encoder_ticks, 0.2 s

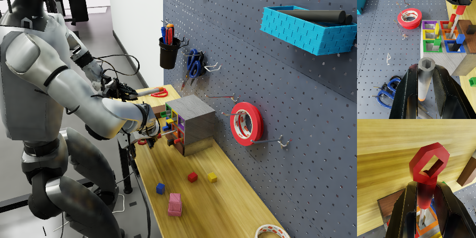R joints -58 -36 76 12 -66 -26 16, 250 0 68, 17 53 -83, -24 84 49, 17. L joints -11 66 -54 15 53 -16 61, 218 144 150, 67 -74 0, -1 -1 -100, 15. Camera 162 -711 605, 20 81 -55, 97 -24 0
1385,1633,2913,2181,1291,1757,2226,17,1922,2794,1433,2214,2654,1863,2747,15

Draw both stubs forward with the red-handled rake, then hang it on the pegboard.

1421,1600,2913,2104,1286,1787,2252,0,1922,2794,1433,2214,2654,1863,2747,0
